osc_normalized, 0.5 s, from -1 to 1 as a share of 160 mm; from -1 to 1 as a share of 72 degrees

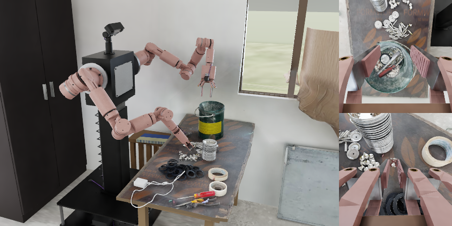R 499 -69 95, 46 40 -79, 62 -79 -4, 14. L 469 297 316, 1 -26 -97, -100 -1 0, 53. Camera 939 -1676 929, -32 88 -34, 94 34 0

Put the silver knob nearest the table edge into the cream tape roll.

[0.727, -0.345, -0.143, 0.011, -0.053, -0.092, 1.00, 0.000, 0.000, 0.000, 0.000, 0.000, 0.000, -0.33]
